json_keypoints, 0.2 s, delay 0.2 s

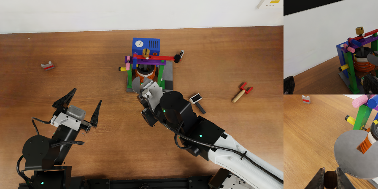R 285 18 216, 63 59 -51, 67 -74 -2, 15. L 268 185 277, 91 -41 -1, -40 -88 -24, 82. Camera 70 30 787, 37 -2 -93, -3 -100 1
{"right": {"points": [209.1, -52.0, 277.1, 273.2, 31.2, 216.5, 296.5, 5.5, 215.7]}, "left": {"points": [158.6, 234.3, 278.3, 247.5, 139.7, 265.0, 288.6, 230.2, 289.7]}}

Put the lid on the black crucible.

{"right": {"points": [216.6, -59.4, 269.2, 287.9, 16.1, 208.2, 301.1, 1.0, 208.3]}, "left": {"points": [158.8, 234.1, 278.1, 247.8, 139.5, 264.8, 288.7, 230.3, 289.6]}}
